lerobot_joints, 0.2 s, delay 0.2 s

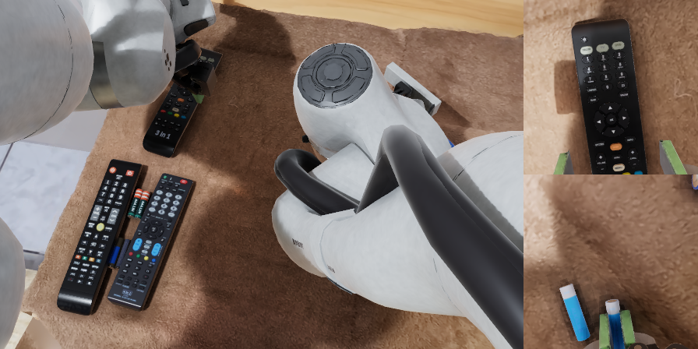R joints 41 29 -13 -115 -20 151 77, 585 -32 15, 27 -15 -95, -48 -88 0, 10. L joints -37 26 32 -120 -31 155 25, 644 261 51, 26 -3 -97, -10 -99 0, 70. Camera 152 -5 750, 48 13 -87, 27 -96 0
{"right_j1.pos": 40.6, "right_j2.pos": 28.6, "right_j3.pos": -12.6, "right_j4.pos": -115.2, "right_j5.pos": -20.2, "right_j6.pos": 151.3, "right_j7.pos": 76.8, "right_grip.pos": 12, "left_j1.pos": -36.8, "left_j2.pos": 26.3, "left_j3.pos": 32.2, "left_j4.pos": -119.7, "left_j5.pos": -31.2, "left_j6.pos": 154.8, "left_j7.pos": 25.0, "left_grip.pos": 80}

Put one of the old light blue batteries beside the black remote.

{"right_j1.pos": 40.6, "right_j2.pos": 28.7, "right_j3.pos": -12.6, "right_j4.pos": -115.1, "right_j5.pos": -20.2, "right_j6.pos": 151.3, "right_j7.pos": 76.9, "right_grip.pos": 0, "left_j1.pos": -36.8, "left_j2.pos": 26.0, "left_j3.pos": 32.3, "left_j4.pos": -120.0, "left_j5.pos": -31.1, "left_j6.pos": 154.6, "left_j7.pos": 25.0, "left_grip.pos": 80}
